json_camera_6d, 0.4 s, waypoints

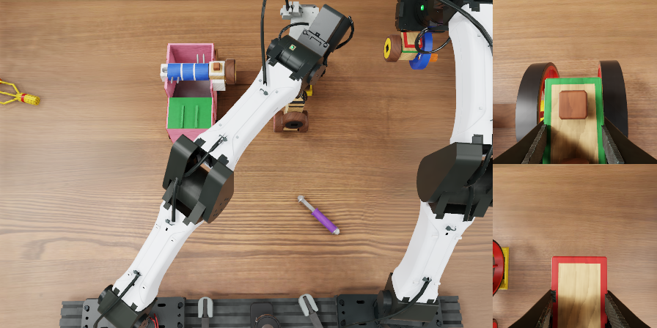R 309 -276 786, 1 -20 98, 100 2 0, 31. L 102 -238 884, -1 -39 92, 100 1 1, 31. Camera 905, -1 -32 -95
{"right": {"position": [0.309, -0.276, 0.786], "rotation": [0.020, -0.979, -0.204, 1.000, 0.021, -0.005], "gripper": 0.031}, "left": {"position": [0.102, -0.238, 0.884], "rotation": [0.014, -0.922, -0.387, 1.000, 0.010, 0.013], "gripper": 0.031}}

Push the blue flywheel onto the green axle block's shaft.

{"right": {"position": [0.309, -0.276, 0.785], "rotation": [0.020, -0.979, -0.203, 1.000, 0.022, -0.006], "gripper": 0.000}, "left": {"position": [0.105, -0.238, 0.887], "rotation": [0.003, -0.917, -0.398, 1.000, 0.001, 0.006], "gripper": 0.000}}
